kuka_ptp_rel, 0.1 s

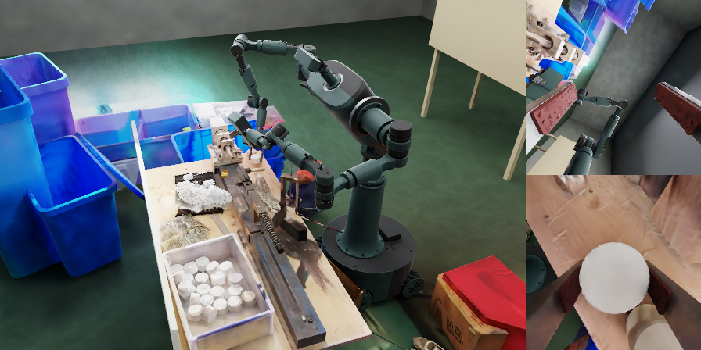R joints 43 61 85 112 -59 -40 -30, 285 -317 28, 30 41 -86, 81 -59 0, 49. L joints -36 79 -2 -87 -120 10 -86, 458 -93 377, 15 -98 -12, 51 -3 86, 78. Camera 928 1533 1268, -29 -77 -56, -94 35 0

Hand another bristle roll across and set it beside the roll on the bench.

R: PTP_REL {A1 -0.36, A2 0.05, A3 0.08, A4 -0.24, A5 0.03, A6 -0.15, A7 0.01}
R: GRIP(36.9)
